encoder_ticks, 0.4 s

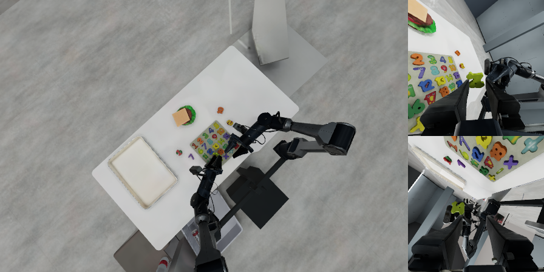R joints 20 88 -41 81 61 23, 208 -27 180, -5 91 -41, -85 -25 -46, 46. L joints -27 84 -23 53 -51 -90, 237 41 176, 40 -87 -28, -29 -41 86, 33. Camera 290 79 943, 9 -8 -99, -66 -75 0
2272,3044,1580,2972,2747,2315,46,1735,2999,1791,2649,1470,1022,33

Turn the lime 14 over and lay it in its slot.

2286,3031,1599,3049,2767,2316,47,1732,2972,1826,2689,1389,966,28
